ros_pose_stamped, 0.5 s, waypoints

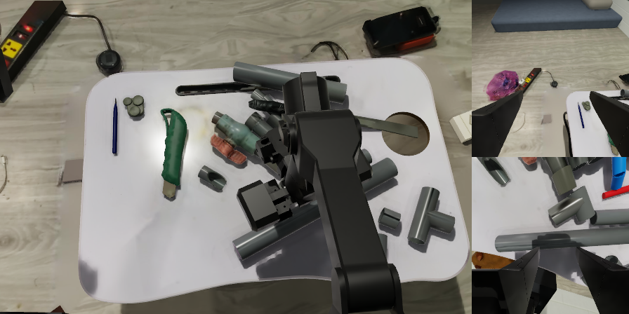R 234 -212 90, -2 -1 -100, 42 -91 0, 47. L 357 235 301, 79 1 -61, 2 -100 1, 86. Camera 28 -117 840, 34 0 -94, 1 -100 0
right_pose: {position: {x: 0.2337, y: -0.2118, z: 0.0900}, orientation: {x: 0.976, y: 0.217, z: -0.011, w: 0.003}}
right_gripper: {position: 0.0465}
left_pose: {position: {x: 0.3571, y: 0.2353, z: 0.3013}, orientation: {x: 0.897, y: 0.013, z: 0.443, w: 0.001}}
left_gripper: {position: 0.0860}

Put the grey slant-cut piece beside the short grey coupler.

right_pose: {position: {x: 0.2986, y: -0.0684, z: 0.0718}, orientation: {x: 0.875, y: 0.484, z: -0.010, w: 0.004}}
right_gripper: {position: 0.0467}
left_pose: {position: {x: 0.3572, y: 0.2353, z: 0.3015}, orientation: {x: 0.896, y: 0.013, z: 0.443, w: 0.001}}
